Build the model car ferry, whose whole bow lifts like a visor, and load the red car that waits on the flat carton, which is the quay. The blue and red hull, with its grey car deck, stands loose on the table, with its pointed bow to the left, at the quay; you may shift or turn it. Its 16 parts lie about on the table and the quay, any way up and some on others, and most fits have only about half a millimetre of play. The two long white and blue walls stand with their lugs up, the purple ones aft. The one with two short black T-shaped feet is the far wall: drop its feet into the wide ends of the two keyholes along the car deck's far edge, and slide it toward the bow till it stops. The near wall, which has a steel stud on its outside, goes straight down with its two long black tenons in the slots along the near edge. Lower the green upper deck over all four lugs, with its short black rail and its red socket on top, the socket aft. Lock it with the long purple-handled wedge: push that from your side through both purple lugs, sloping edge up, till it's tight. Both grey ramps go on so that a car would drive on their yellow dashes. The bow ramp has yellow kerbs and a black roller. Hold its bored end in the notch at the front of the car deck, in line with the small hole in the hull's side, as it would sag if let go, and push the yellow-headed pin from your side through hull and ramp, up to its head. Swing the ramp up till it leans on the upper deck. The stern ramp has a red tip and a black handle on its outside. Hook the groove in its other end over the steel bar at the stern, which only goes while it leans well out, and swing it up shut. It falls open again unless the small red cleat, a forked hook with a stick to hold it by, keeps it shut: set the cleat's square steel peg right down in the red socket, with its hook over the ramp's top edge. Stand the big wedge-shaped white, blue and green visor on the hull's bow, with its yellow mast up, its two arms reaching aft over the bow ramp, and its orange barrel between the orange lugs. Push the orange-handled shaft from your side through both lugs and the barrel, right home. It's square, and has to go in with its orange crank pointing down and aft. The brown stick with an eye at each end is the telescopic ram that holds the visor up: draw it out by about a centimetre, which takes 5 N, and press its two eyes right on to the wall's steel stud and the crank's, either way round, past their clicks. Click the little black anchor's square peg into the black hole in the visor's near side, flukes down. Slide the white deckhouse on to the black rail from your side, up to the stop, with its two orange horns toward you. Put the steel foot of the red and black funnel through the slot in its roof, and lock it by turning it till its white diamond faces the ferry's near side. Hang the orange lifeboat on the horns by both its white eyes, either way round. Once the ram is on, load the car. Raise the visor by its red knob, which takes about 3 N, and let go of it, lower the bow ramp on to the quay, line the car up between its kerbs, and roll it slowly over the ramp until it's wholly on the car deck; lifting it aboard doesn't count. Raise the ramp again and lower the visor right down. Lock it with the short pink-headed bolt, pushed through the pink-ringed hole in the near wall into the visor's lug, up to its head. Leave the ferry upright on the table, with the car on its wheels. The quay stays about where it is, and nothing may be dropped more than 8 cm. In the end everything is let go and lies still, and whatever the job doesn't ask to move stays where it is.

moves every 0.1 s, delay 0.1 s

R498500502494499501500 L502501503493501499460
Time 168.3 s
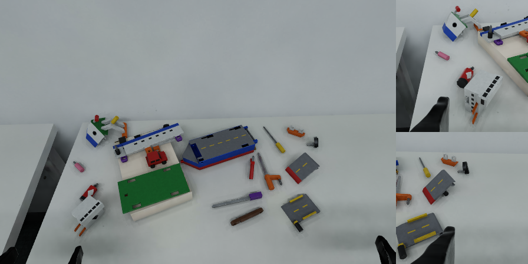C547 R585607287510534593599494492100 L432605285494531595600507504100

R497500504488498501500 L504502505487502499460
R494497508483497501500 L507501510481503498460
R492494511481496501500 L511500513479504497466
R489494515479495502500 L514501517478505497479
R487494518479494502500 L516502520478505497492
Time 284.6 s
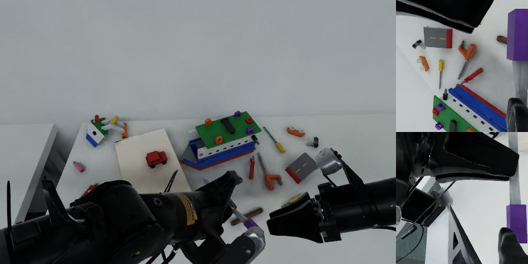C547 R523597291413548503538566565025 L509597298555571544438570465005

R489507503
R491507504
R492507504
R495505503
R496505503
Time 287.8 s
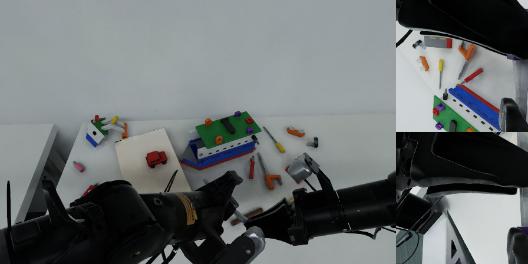C547 R516601291413550504541566563013 L509597298555571544438570465015

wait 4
L493492495500499499500
L485484490
R507505512502504494490 L476483489497493496500
R513511524504507489490 L470488490495488494500
R518516534505510484490 L469498494492483492500
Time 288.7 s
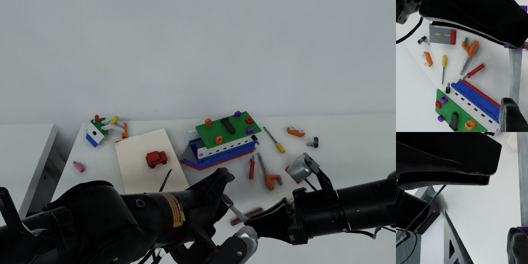C547 R517602293415552506543564563013 L506592296556569545442572462015

R520517538505512482490 L470503498492481491500
R522518540505513481490 L472506500492480490500
R523518541506513481490 L474505501493479490500
R523517541506513481490 L475503502493479489500
R523517541506513481490 L475503503494479489500
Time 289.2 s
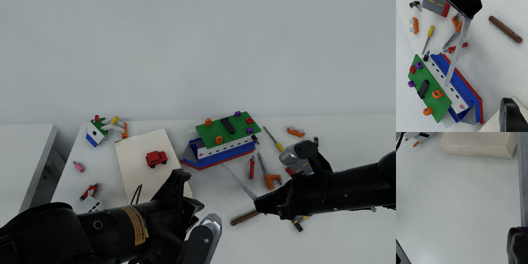C547 R525610307432570522566546559013 L494593296551568552464572440015

R523516542506513481490 L476503503494480488500
R523516542507514481490 L476503503494480488500
R523513541507513482490 L476503503494480488500
R522512539507513483490 L476503503494480489500
R519509536507511485490 L476503503494480489500
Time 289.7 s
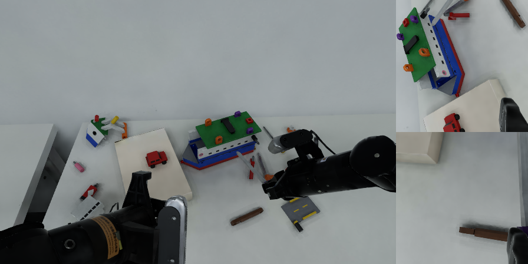C547 R535619322459584536585521548013 L484595297544566560498568426015

R517507534507510487490 L475504502494480489500
R515505532507509488490 L474505501493480489500
R514504531506509489490 L474506501493480490500
R510501531506507492490 L473506501492480490500
R507498531505505496490 L473507501492479490500
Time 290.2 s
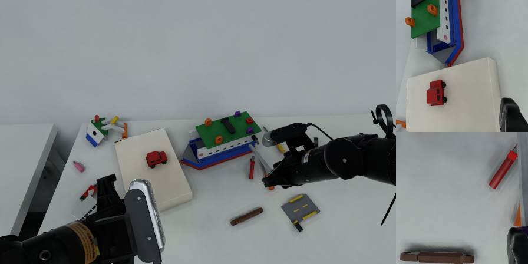C547 R541624332480588543592502538013 L474596299537566566529559424015

R503495523504503499490 L473507501493480490500
R502493516504502500490 L474507500492479489500
R502493510503502500490 L474507500492480490500
R503494508503502500490 L475507499492479489500
R502494507503501501490 L475507499492479489500
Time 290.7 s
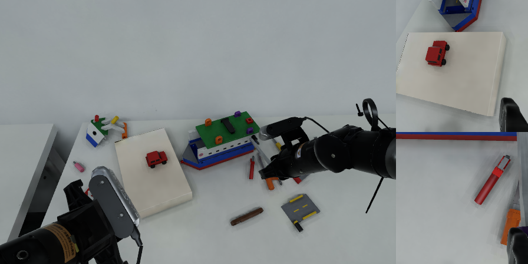C547 R541624336482588544593500538013 L464598300528568568558545432015

R502494507 L475508499492479489500
R501495506 L474508499491480489500
R500495505 L475508498491480489500
R500496503 L476507498492481489500
R500497502 L476507498492481489500
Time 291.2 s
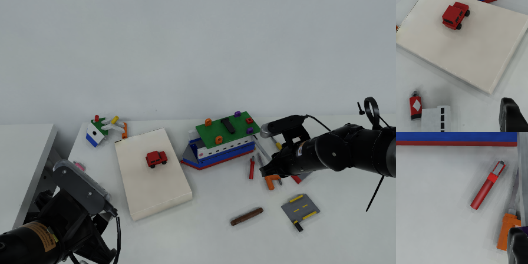C547 R542623337482587546593500537013 L454600301518572567582527449015

R500498501 L476507498492481489500
L478507498492482490500
L485506497495488493500
L487505498495489494500
L488504498496490495500
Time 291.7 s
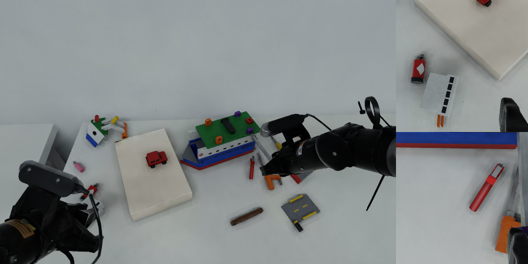C547 R542623338482587546593500537013 L446602301512575565594512469015

L488505498495490495500
L490503498496492496500
L491502499497493496500
L492503499497493496500
L492503500496493496500
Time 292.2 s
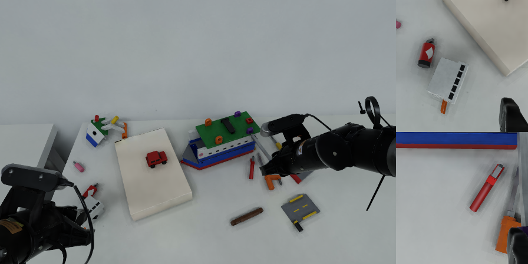C547 R542623338481587546593500537013 L441602301509577564598505480015

L492503500496493496500
L494503499497496497500
L497502499498498498500
L500502499
L501502499
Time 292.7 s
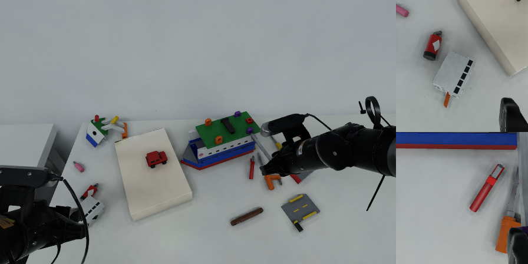C547 R542623338481587546593500537013 L439603301508578562599500487015

L501502499
L500502499
hold
hold
hold
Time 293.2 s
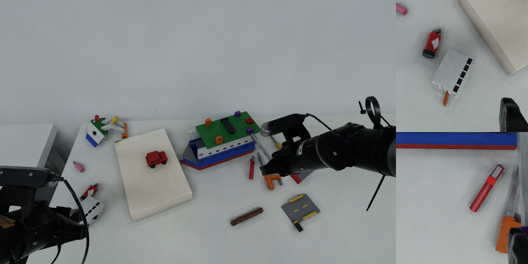C547 R542623338481587546593500537013 L439603301508578561599500487015

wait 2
R499500501
R498499502499501499490
R498499503
R498501502
R499504499
R499506498
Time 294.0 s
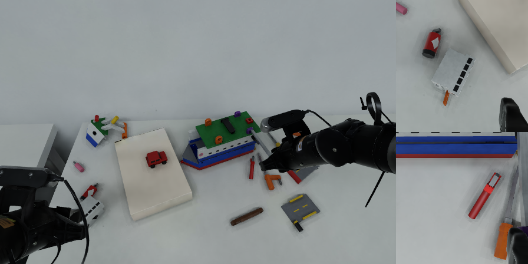C547 R541621339482586548593500535013 L439603301508578561599500487015

R499506498
R499506498
R500505498
R500503498
hold
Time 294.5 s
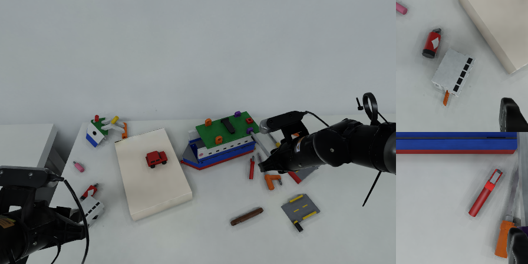C547 R541622339482587546593500536013 L439603301508578561599500487015

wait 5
R500501501
R500501503
R499500504
R499499505
R499499505
